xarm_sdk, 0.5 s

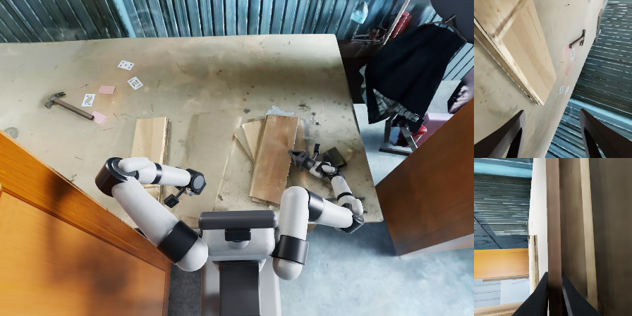R 479 -265 56, 70 68 -21, -9 -21 -97, 11. L 302 262 226, 52 72 -47, 18 44 88, 50. Camera -184 -4 1292, 46 0 -89, -3 -100 -2
right.set_servo_cartesian([479.2, -264.8, 56.1, -102.4, -5.2, -44.6])
right.set_gripper_position(104)
left.set_servo_cartesian([302.2, 262.2, 226.0, 118.1, 5.7, 147.2])
left.set_gripper_position(470)

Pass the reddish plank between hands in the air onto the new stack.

right.set_servo_cartesian([479.9, -266.9, 91.5, -102.7, -6.8, -45.0])
right.set_gripper_position(0)
left.set_servo_cartesian([290.9, 288.7, 230.8, 113.0, 6.6, 144.8])
left.set_gripper_position(476)
